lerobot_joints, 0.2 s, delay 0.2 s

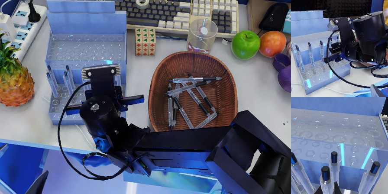R joints 52 123 72 33 41 11, 437 59 114, 95 15 -27, 16 -99 1, 9. L joints -19 3 1 2 15 2, 216 185 185, 83 -55 -2, -55 -83 -1, 88. Camera -3 -1 724, 55 -5 -83, -4 -100 4
{"right_j1.pos": 51.8, "right_j2.pos": 123.1, "right_j3.pos": 72.4, "right_j4.pos": 32.9, "right_j5.pos": 41.4, "right_j6.pos": 11.1, "right_grip.pos": 10, "left_j1.pos": -18.8, "left_j2.pos": 3.2, "left_j3.pos": 1.1, "left_j4.pos": 2.3, "left_j5.pos": 15.3, "left_j6.pos": 1.6, "left_grip.pos": 100}

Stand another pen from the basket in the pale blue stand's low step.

{"right_j1.pos": 51.8, "right_j2.pos": 123.3, "right_j3.pos": 72.2, "right_j4.pos": 32.7, "right_j5.pos": 41.2, "right_j6.pos": 11.7, "right_grip.pos": 24, "left_j1.pos": -18.8, "left_j2.pos": 3.2, "left_j3.pos": 1.1, "left_j4.pos": 2.3, "left_j5.pos": 15.3, "left_j6.pos": 1.6, "left_grip.pos": 100}
